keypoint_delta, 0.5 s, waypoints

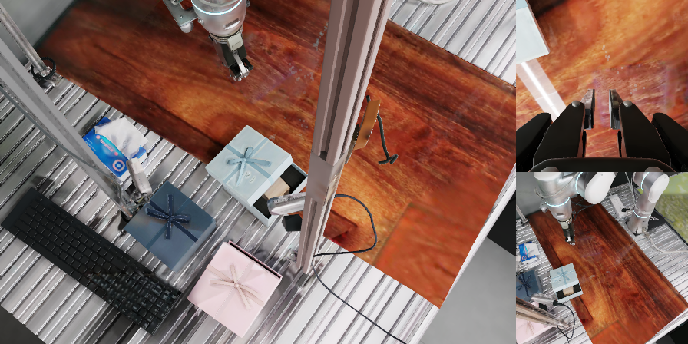R -53 1204 620, 6 100 0, -51 3 86, 14. Camera 1370, 0 95 30, 100 0 0

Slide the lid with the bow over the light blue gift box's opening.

R485515477494500505518499485
